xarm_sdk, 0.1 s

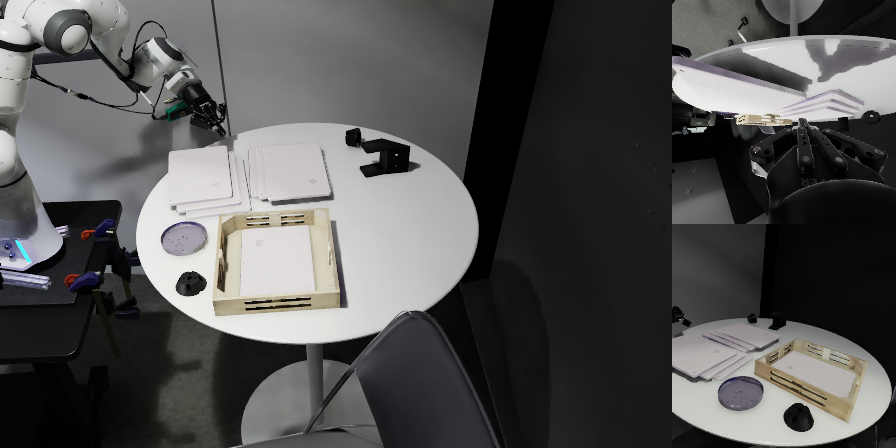R 490 312 80, 60 -63 -50, 73 69 0, 2. Camera 828 -1202 1006, 0 76 -65, 100 0 0
arm.set_servo_cartesian([490.4, 311.8, 80.0, -179.5, 60.2, 133.9])
arm.set_gripper_position(20)

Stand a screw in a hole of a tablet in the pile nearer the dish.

arm.set_servo_cartesian([490.3, 311.6, 74.5, -179.4, 60.1, 134.0])
arm.set_gripper_position(13)
